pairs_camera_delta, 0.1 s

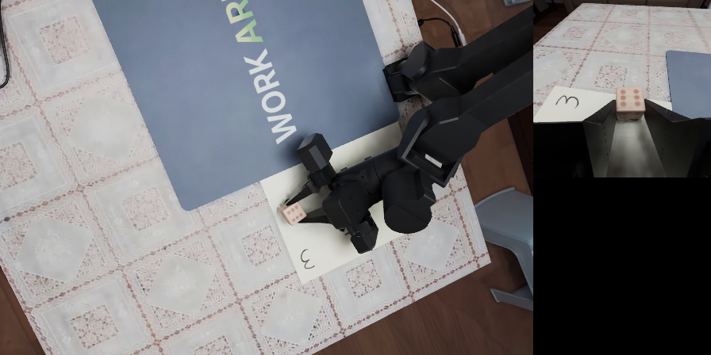R 51 51 753, -79 38 47, -53 -82 -22, 26. Camera 748, 24 9 -97

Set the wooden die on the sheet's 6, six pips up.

position x=-1 y=+0 z=+4 rotation rx=-0.1 ry=+0.0 rz=+0.0 grip=-5
